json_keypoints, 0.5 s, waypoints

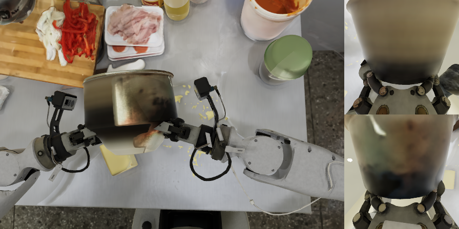R 359 98 277, 28 96 1, 8 -1 -100, 117. L 354 176 276, 40 -92 0, -7 -2 100, 115. Camera 299 5 855, 13 7 -99, 1 -100 -7
{"right": {"points": [325.3, -17.3, 276.2, 353.7, 98.7, 345.5, 364.6, 96.9, 209.3]}, "left": {"points": [306.4, 286.0, 275.6, 349.7, 174.3, 343.4, 358.9, 177.6, 208.9]}}

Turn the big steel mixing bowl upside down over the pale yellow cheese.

{"right": {"points": [280.6, 25.5, 280.7, 324.1, 142.3, 336.1, 297.4, 140.5, 209.2]}, "left": {"points": [259.9, 319.9, 282.7, 319.1, 209.8, 337.0, 292.6, 208.9, 210.6]}}
